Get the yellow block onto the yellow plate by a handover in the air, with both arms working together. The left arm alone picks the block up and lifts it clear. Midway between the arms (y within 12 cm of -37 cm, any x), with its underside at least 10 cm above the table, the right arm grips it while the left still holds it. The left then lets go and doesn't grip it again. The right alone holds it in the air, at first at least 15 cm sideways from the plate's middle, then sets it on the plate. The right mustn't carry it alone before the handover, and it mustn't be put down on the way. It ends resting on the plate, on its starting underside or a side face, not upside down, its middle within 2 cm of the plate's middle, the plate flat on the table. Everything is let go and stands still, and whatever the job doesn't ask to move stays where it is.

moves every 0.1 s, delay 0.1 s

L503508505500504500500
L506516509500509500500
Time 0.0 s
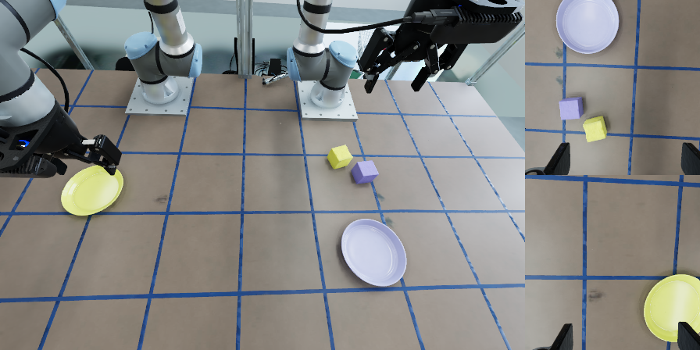C559 R419605305492600502401492492088 L564569338505600497400505492088

L512533519501518500500
L518547527501525501500
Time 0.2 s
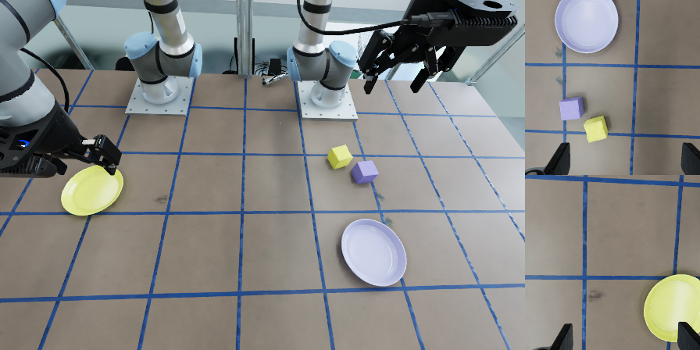C559 R419605305492600502401492492088 L565572339505600497400505497088

L523562535501533501500
L526572540502538501500
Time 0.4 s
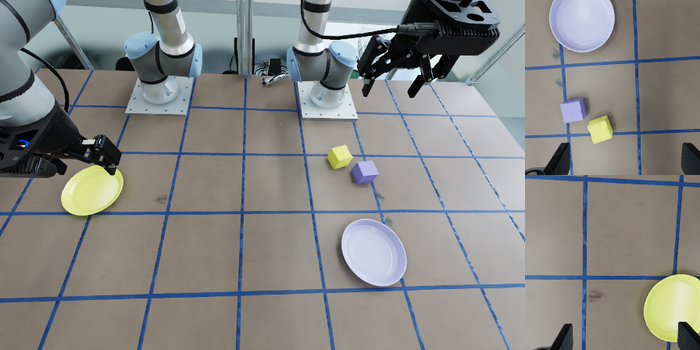C559 R419605305492600502401492492088 L568578342504600497400505508088

L528579543502542501500
L528583544502544501500
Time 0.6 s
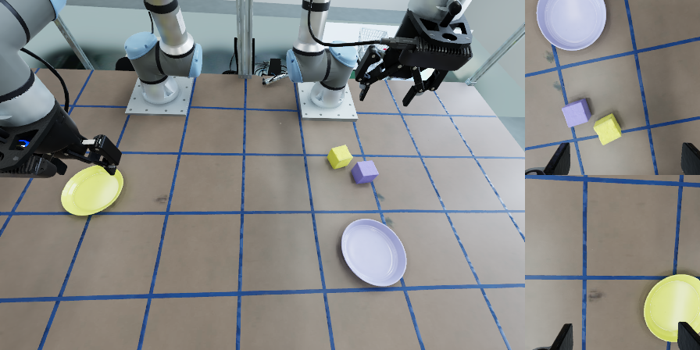C559 R419605305492600502401492492088 L572589349503600498404504529088

L528586544502545501500
L528588544502545501500
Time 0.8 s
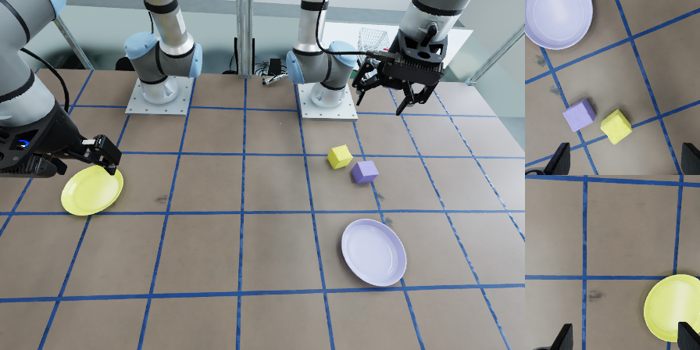C559 R419605305492600502401492492088 L574597353503600498409503542088

L527589542502545501500
L526590541502545501500
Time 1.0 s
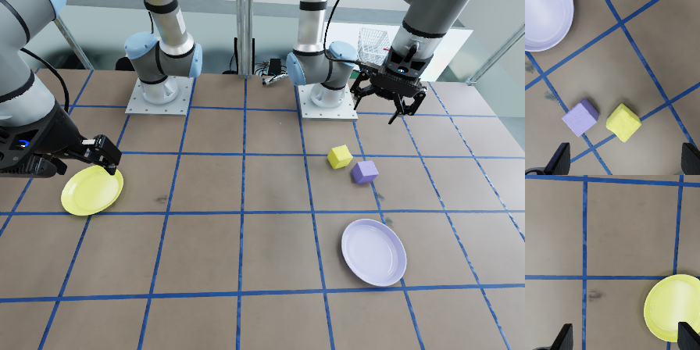C559 R419605305492600502401492492088 L577607358502600498419502558088

L523592538502545501500
L522593536501545501500
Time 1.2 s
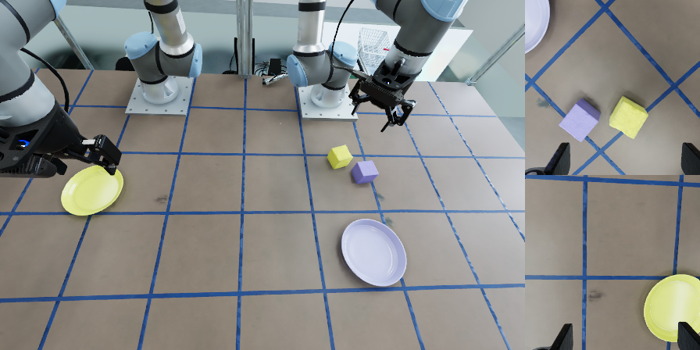C559 R419605305492600502401492492088 L580618363501600499431501572088

L518588530501542501500
L514582525501538501500
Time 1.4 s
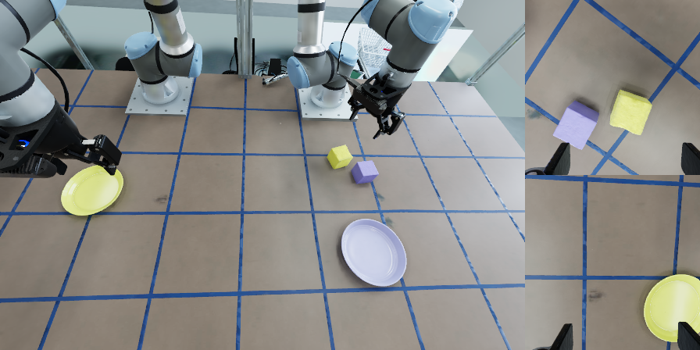C559 R419605305492600502401492492088 L583629367501600499446501584088

L510567518501527500500
L506555512501518500500
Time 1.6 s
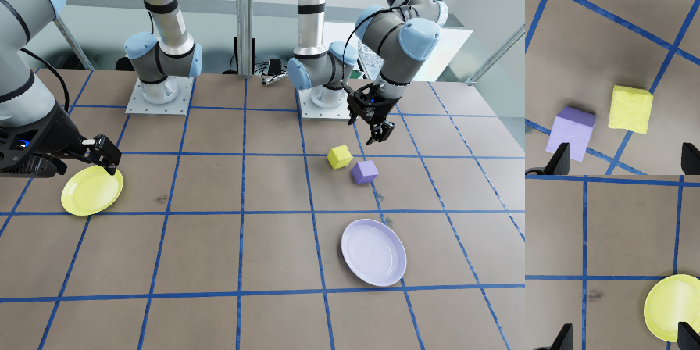C559 R419605305492600502401492492088 L584639370500600500459500591088

L503537507501510500500
L502523504500505500500
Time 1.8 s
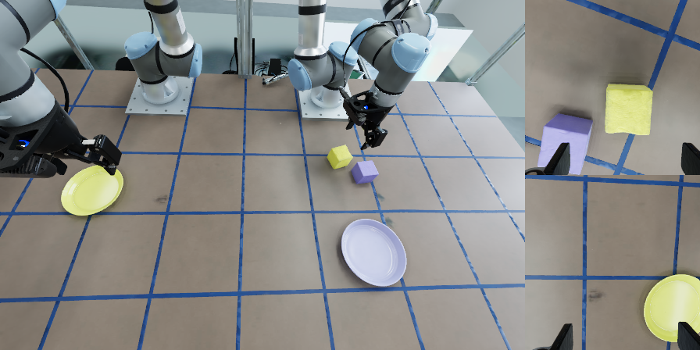C559 R419605305492600502401492492088 L585645371500600500465500594088

L501513502
L501506501
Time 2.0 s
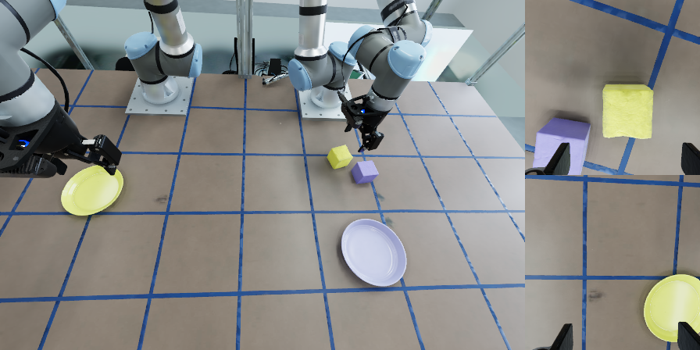C559 R419605305492600502401492492088 L585647371500600500467500594088

L500503501
hold
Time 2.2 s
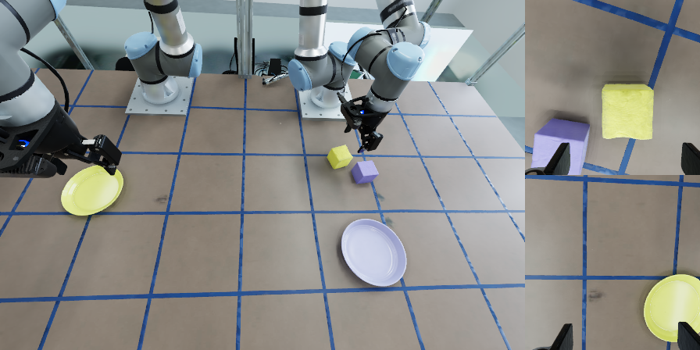C559 R419605305492600502401492492088 L585648371500600500467500594088

hold
hold
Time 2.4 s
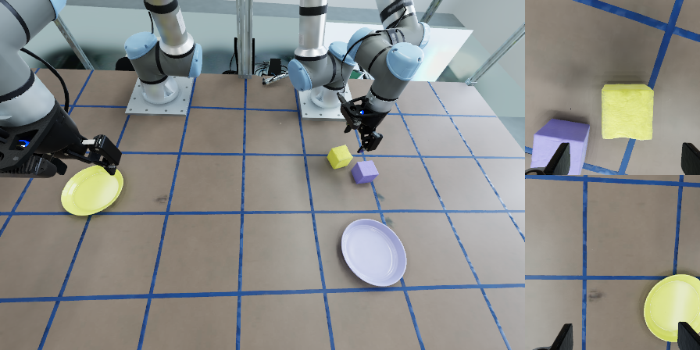C559 R419605305492600502401492492088 L585648371500600500467500594088

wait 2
L499510502
L497521504
L496536505
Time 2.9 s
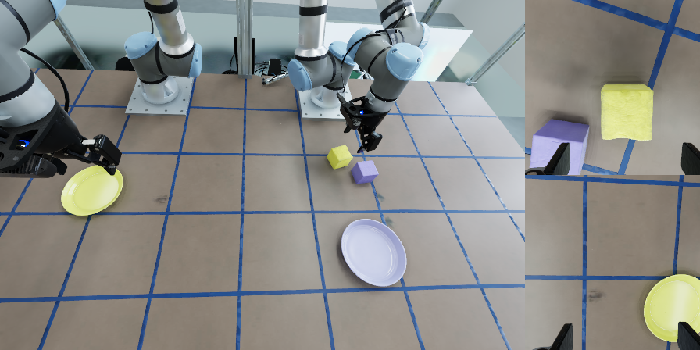C559 R419605305492600502401492492088 L585649372500600500467500594088

L496548505
L496550504
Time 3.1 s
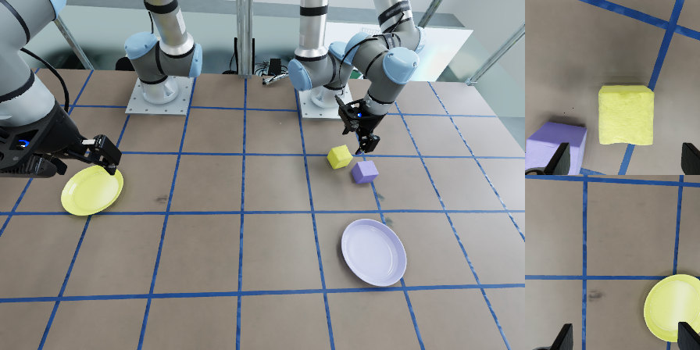C559 R419605305492600502401492492088 L585655372500600500467500594088

L497550503
L498540502
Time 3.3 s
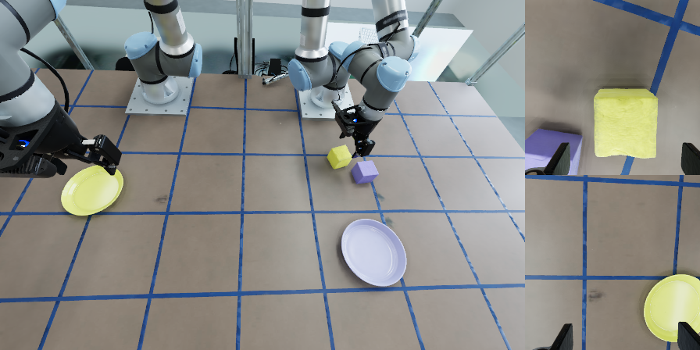C559 R419605305492600502401492492088 L584660373500600500467500594088

L499532501
L499521501
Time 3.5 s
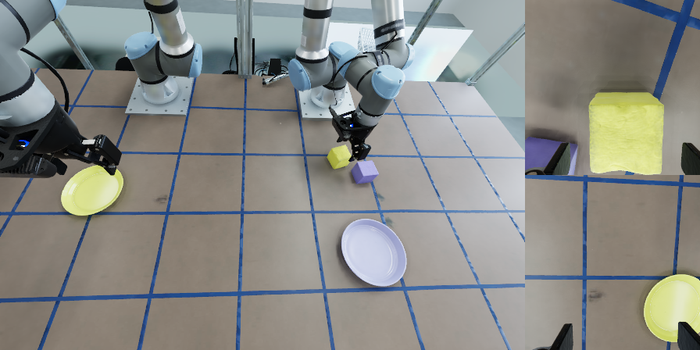C559 R419605305492600502401492492088 L584665373500600500467500594088

L499513501
L499507500
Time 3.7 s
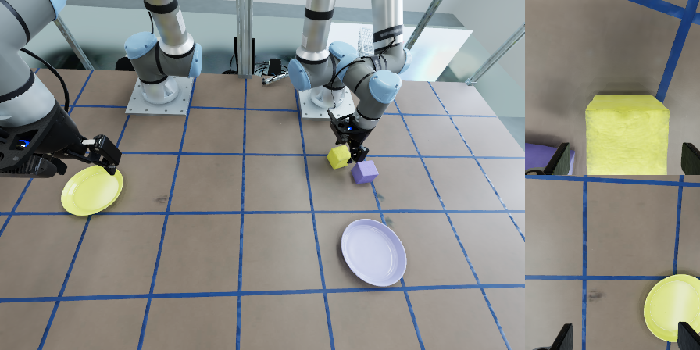C559 R419605305492600502401492492088 L584667373500600500467500594088

L500503500
L500502500
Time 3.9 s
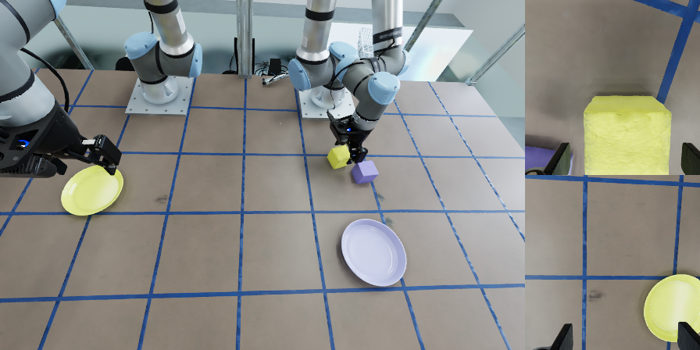C559 R419605305492600502401492492088 L584668373500600500467500594088

hold
hold
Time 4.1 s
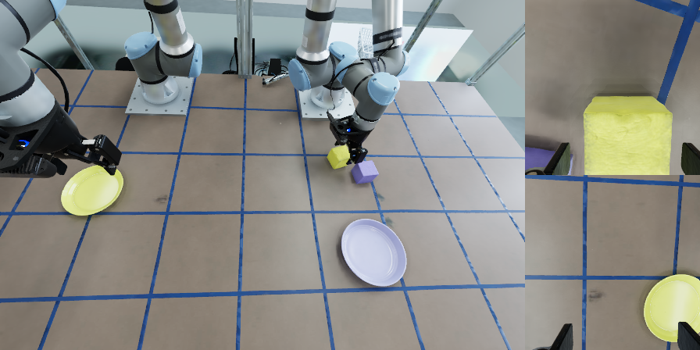C559 R419605305492600502401492492088 L584668373500600500467500594088

hold
hold
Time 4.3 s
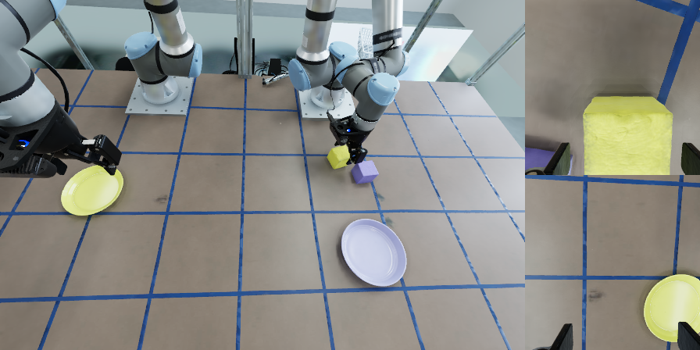C559 R419605305492600502401492492088 L584668373500600500467500594088

hold
L500499500500500500460
L500499500500500500460
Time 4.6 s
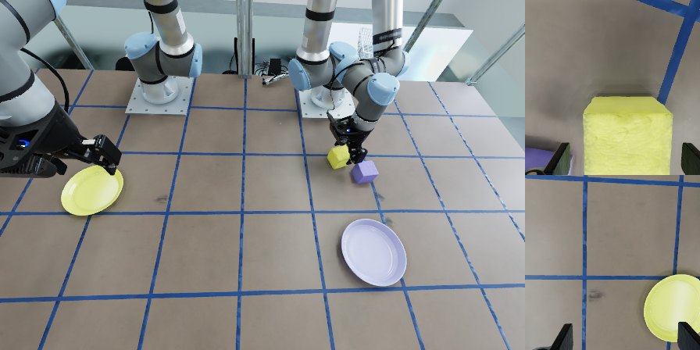C559 R419605305492600502401492492088 L584668373500600500467500594088

L500499500500500500460
hold
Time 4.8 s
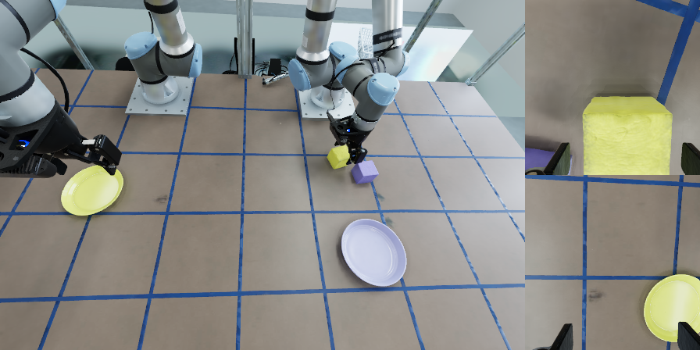C559 R419605305492600502401492492088 L584668373500600500467500594076

L500499500500500500460
L500500499500500500460
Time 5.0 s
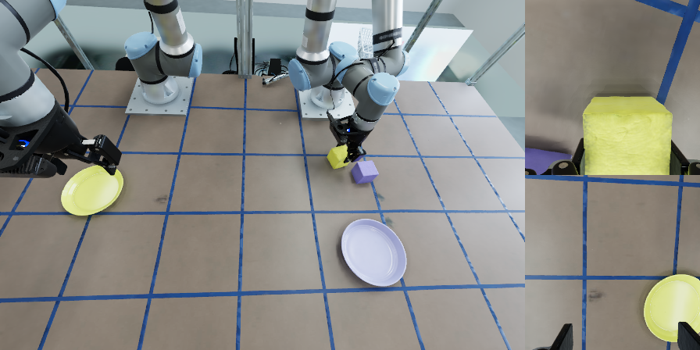C559 R419605305492600502401492492088 L584668373500600500467500594051

L500500499500500500460
L500500499500500500460
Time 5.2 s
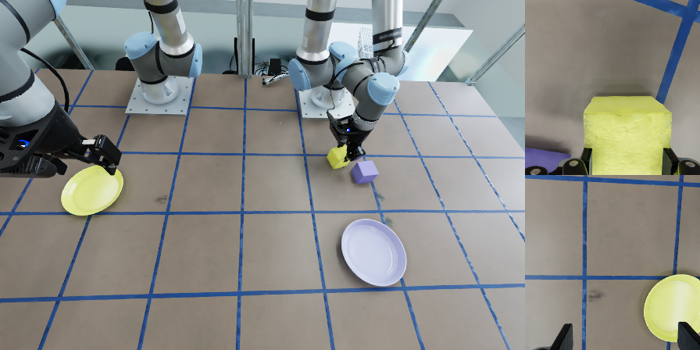C559 R419605305492600502401492492088 L584668373500600500467500594051

L500500500500500500460
hold
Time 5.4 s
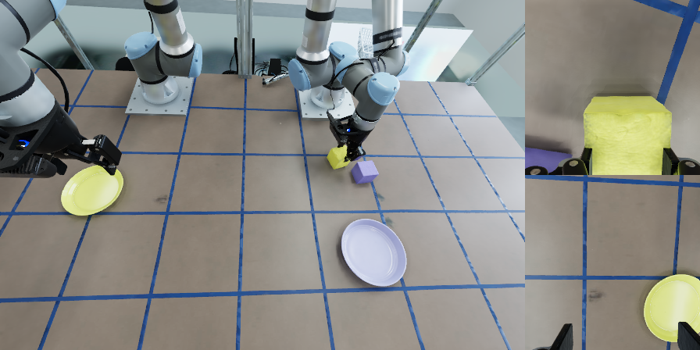C559 R419605305492600502401492491088 L584668373500600500467500594052

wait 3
R505501503499496498500 L500491500
R510502505497493496500 L499481500
R521504511494485493500 L493462497
R529504515492479490500 L488445495500500501490
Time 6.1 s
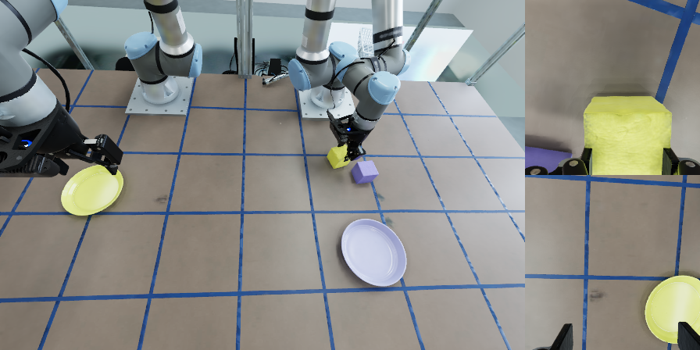C559 R420606306494600501401494488088 L584666373500600500467500594051

R538506520489472487500 L473433490499502507490
R545507523488468484500 L461426486498504513490
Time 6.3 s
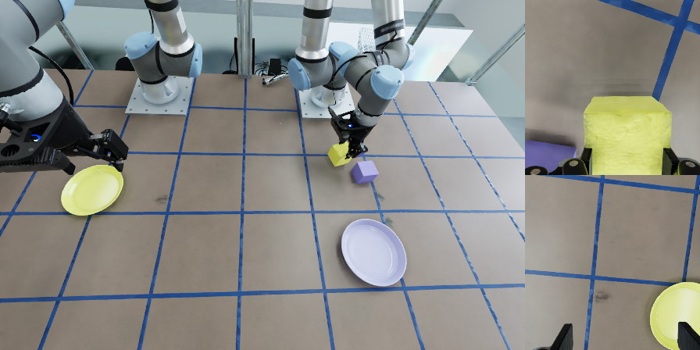C559 R424606308498600497402498479088 L582659372499600500467499594051

R549508526487465483500 L445429481497506518490
R551508527486463482500 L433433477496507521490
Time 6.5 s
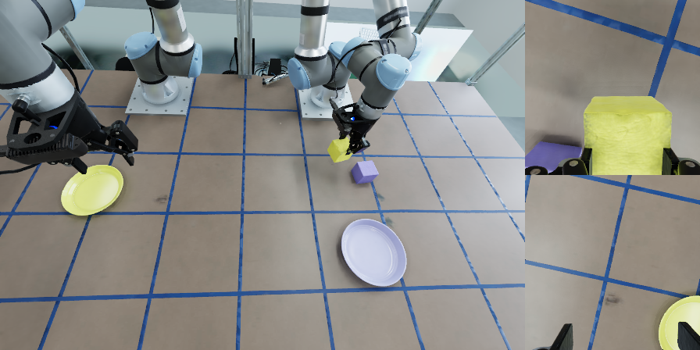C559 R429607311506600493406503466088 L577650370493600499469498595051

R551508528486463482500 L423443474496508522490
R551508528485462482500 L416451471495508523490
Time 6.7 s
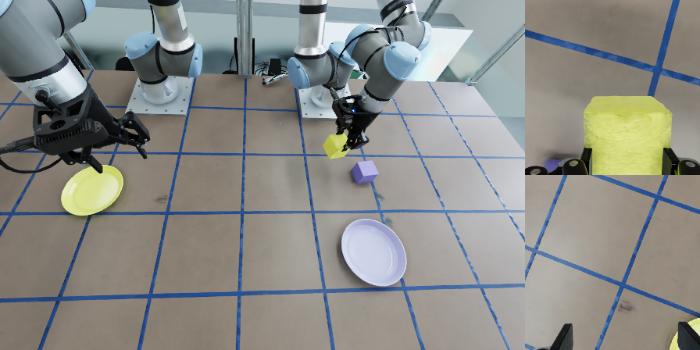C559 R435608314515598489413508451088 L569643367485599498472498596052

R552508528485462482500 L412460469495508523490
R552507528485462482500 L409467468496508524490
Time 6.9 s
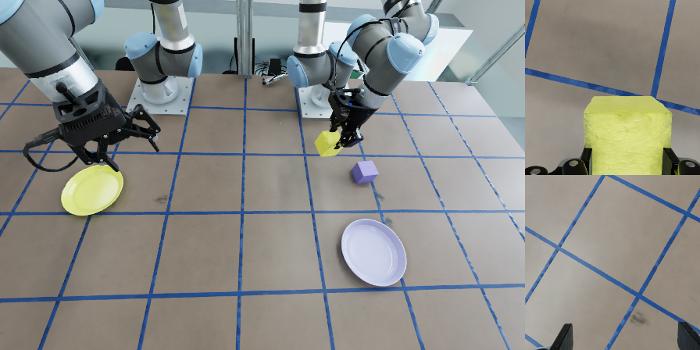C559 R441610318525596487423511438088 L559637363475597496476497597052

R552507529485462481500 L406474468496508524490
R552507529485462481500 L405479467496508524490
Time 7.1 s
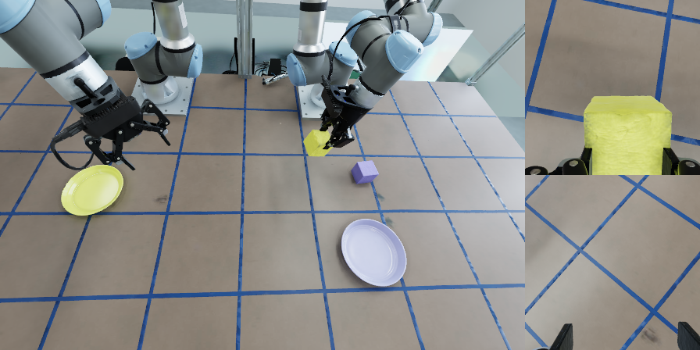C559 R448611321535593486435513425088 L548634359466594495479497598051

R552507529485462481500 L404484467496508524490
R552507529485462481500 L403488466496509524490
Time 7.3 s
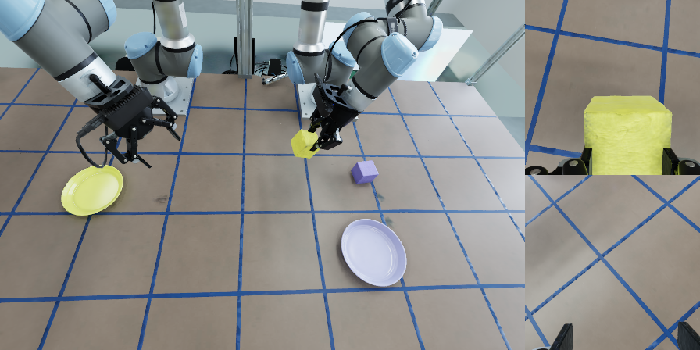C559 R454612325544589487449513415088 L537631355456590495483497598051

R552507529485462481500 L403491466496509524490
R552507529485462481500 L403494466496509524490
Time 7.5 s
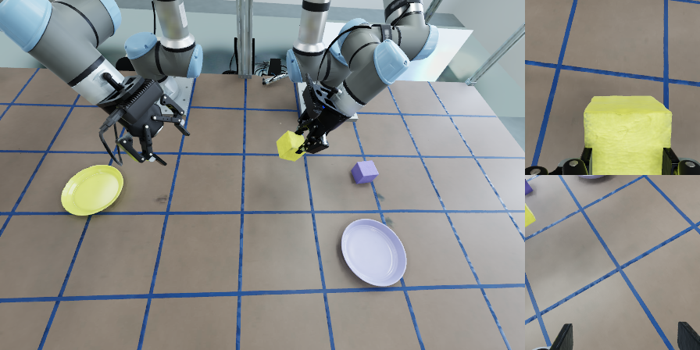C559 R460612328553584490464511408088 L526630350447585495487497599051

R548507528487465483500 L410496469496508522490
R544508526488468484500 L417498472497507520490
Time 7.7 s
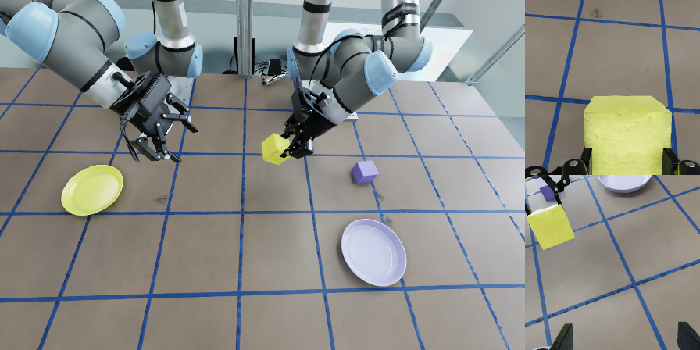C559 R466613332561579494480508402088 L514630346439579496490498600051

R536506521490474487500 L432499478497505515490
R529505517492480490500 L446500482498503510490
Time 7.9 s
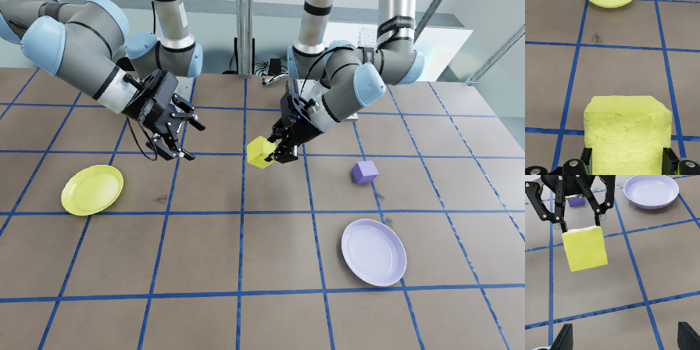C559 R471614335566575498493504400088 L505629342433574496493499600051

R519503512495486493500 L464500488499502506490
R512502507497492496500 L478500493
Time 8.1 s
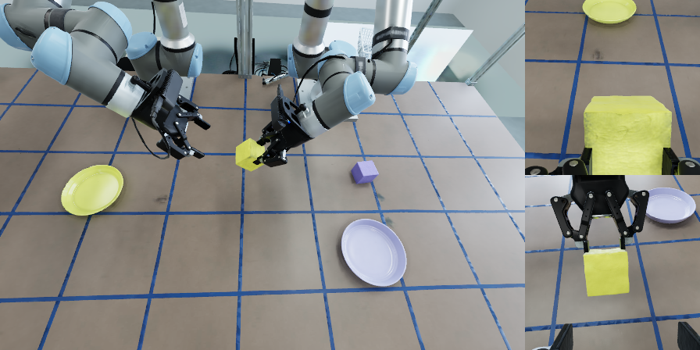C559 R474615337569572501501501400088 L499630340430572496494500600051

R506502504499495498500 L488499496
R503501502 L494499498
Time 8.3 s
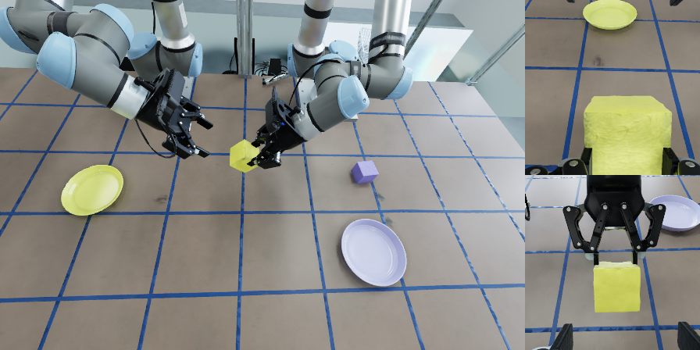C559 R475615338570571503504500400088 L497630339429571497495500600051

R502500501 L497499499
L498499499
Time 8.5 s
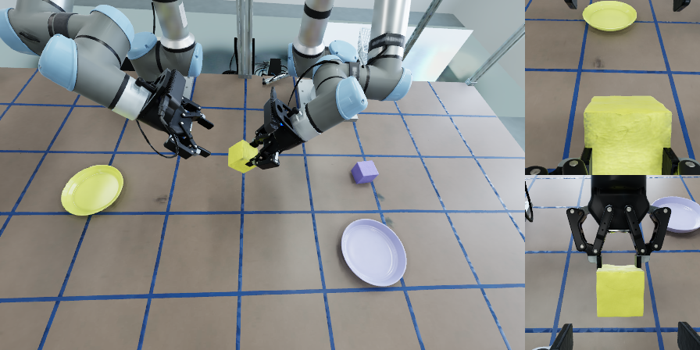C559 R476615338570571504505500400088 L496630339429571497495500600051

hold
hold
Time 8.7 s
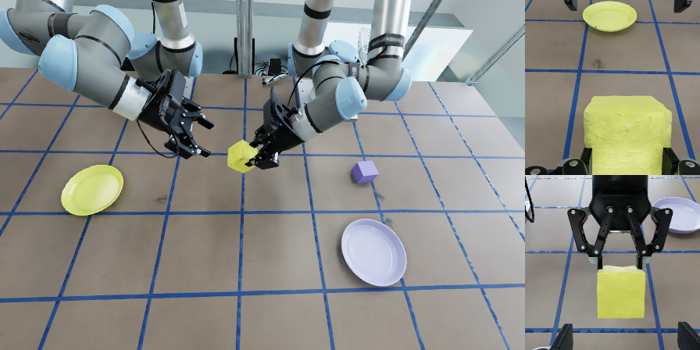C559 R476615338570571504505500400088 L496629339429571497495500600051

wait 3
R505509500
R510517500
R518527500
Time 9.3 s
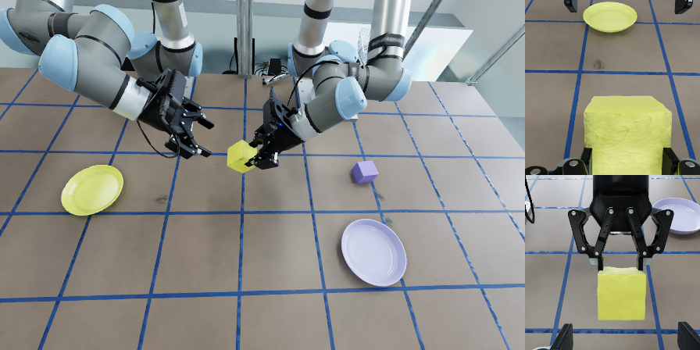C559 R476615338570571504505500400088 L496629339429570497495500600051

R525534501
R531538501
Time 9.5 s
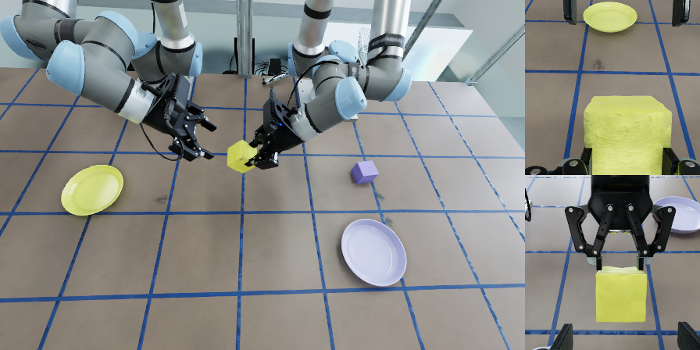C559 R479619338570571504505500400088 L496629339429570497495500600051

R535540501
R534538502
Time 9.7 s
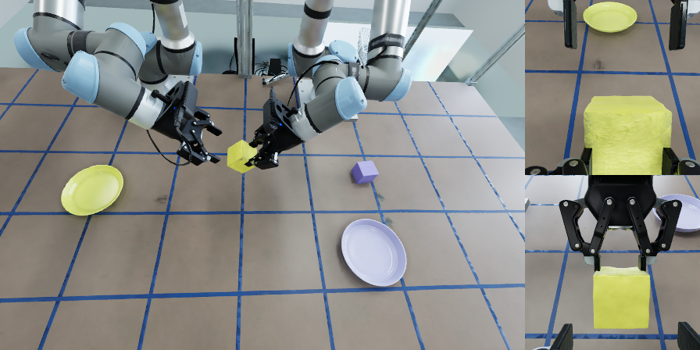C559 R482623338570571504505500400088 L496629339429570497495500600051

R532534502
R526528502
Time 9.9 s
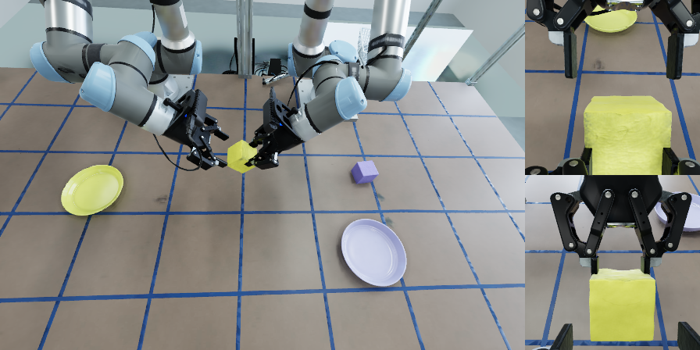C559 R488629338570571504505500400088 L496629339429570497495500600051

R520522502
R513515502
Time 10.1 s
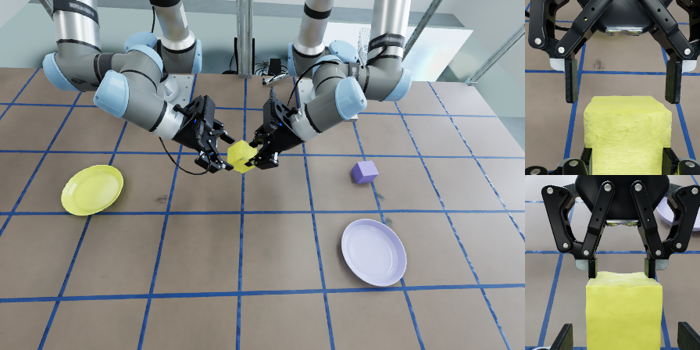C559 R490631338570571504505500400088 L496629339429571497495500600051

R508509501
R504505501
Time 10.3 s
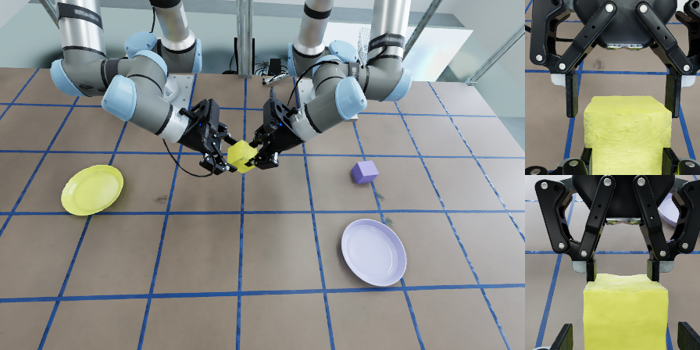C559 R491632338570571504505500400088 L496629339429571497495500600051

R502503501
R500502501
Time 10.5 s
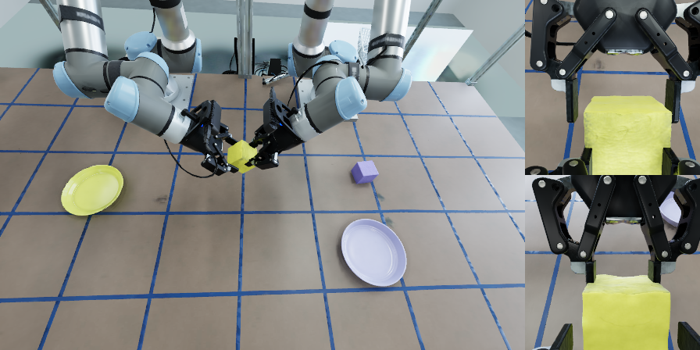C559 R492633338570571504505500400088 L496629339429571497495500600051

R500502501
hold
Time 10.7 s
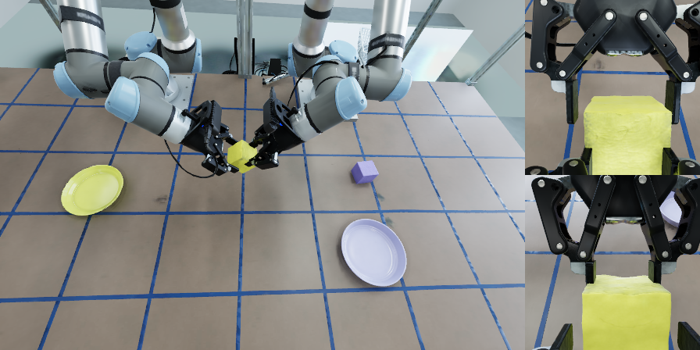C559 R492633338570571504505500400088 L496629339429571497495500600051

hold
hold
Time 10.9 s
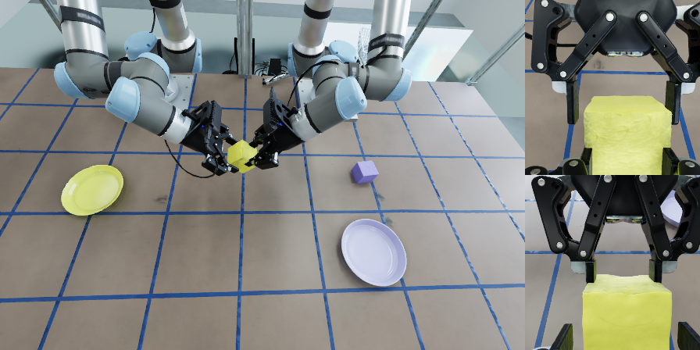C559 R492633338570571504505500400088 L496629339429571497495500600051

hold
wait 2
R500499500500500500460
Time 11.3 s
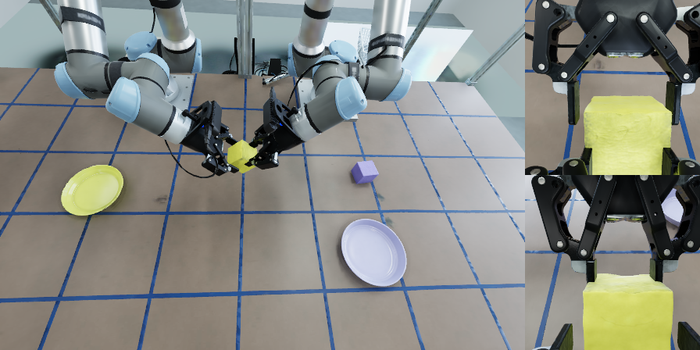C559 R492633339570571504505500400088 L496629339429571497495500600051

R500499500500500500460
R500499500500500500460
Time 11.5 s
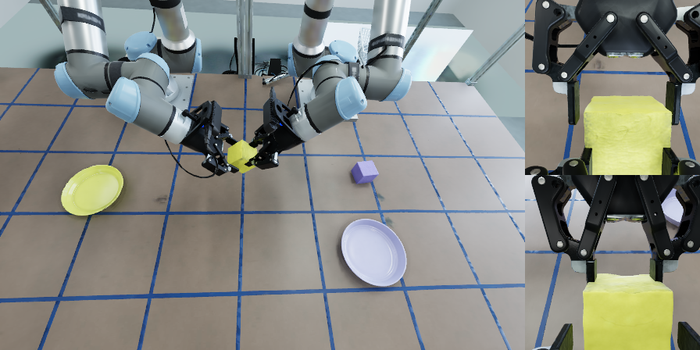C559 R492633339570571504505500400087 L496629339429571497495500600051

hold
R500499500500500500460
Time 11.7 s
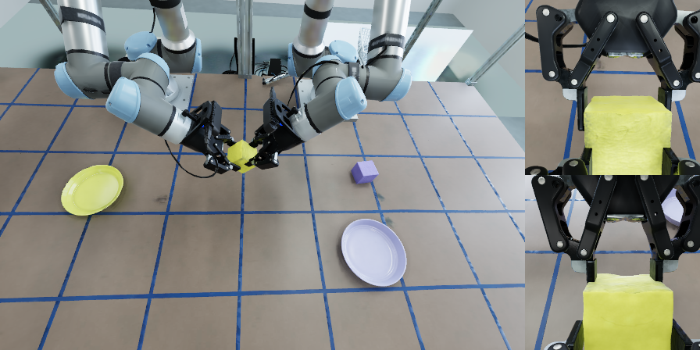C559 R492633339570571504505500400057 L496629339429571497495500600051

R500499499500500500460
R500499499500500500460
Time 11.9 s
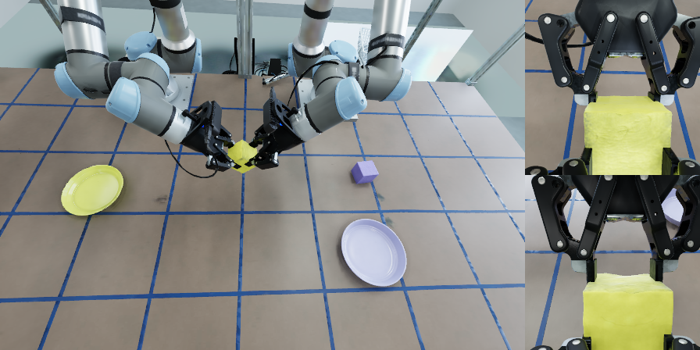C559 R492633339570571504505501400052 L496629339429571497495500600051

R500499499500500500460
R500499499499500499460
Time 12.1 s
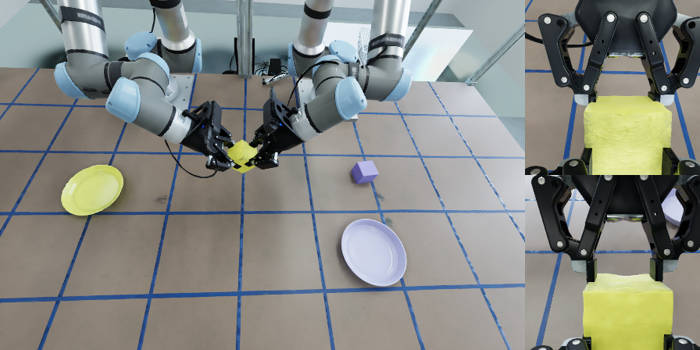C559 R492633339570571504505501400052 L496629339429571497495500600051

hold
hold
hold
